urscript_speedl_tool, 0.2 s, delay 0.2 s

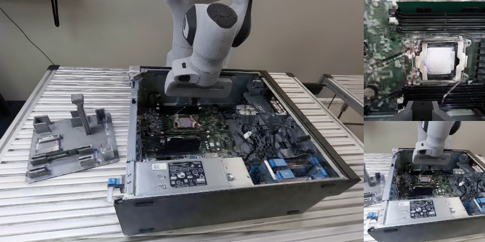R 84 389 500, -5 98 17, -99 -3 -13, 0. Camera 477, 8 69 72, 99 -11 0

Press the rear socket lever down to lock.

speedl(in_tool([0.004, -0.005, 0.022, 0.00, 0.00, 0.00]), a=5)
rq_move(255)
